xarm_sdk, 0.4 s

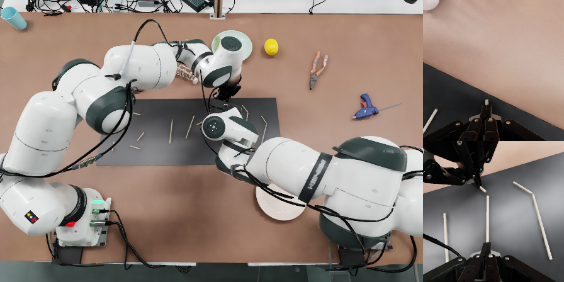R 348 -12 17, 42 -12 -90, -29 -96 0, 3. L 473 -27 21, 0 0 -100, 48 -88 0, 3. Camera -105 33 1017, 36 0 -93, 1 -100 0
right.set_servo_cartesian([348.5, -12.4, 16.7, -179.8, -26.1, -16.8])
right.set_gripper_position(28)
left.set_servo_cartesian([473.3, -27.5, 20.9, -180.0, 0.3, 28.8])
left.set_gripper_position(29)

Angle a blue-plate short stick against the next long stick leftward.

right.set_gripper_position(1)
left.set_servo_cartesian([470.5, -28.5, 15.8, -180.0, 0.3, 28.7])
left.set_gripper_position(2)
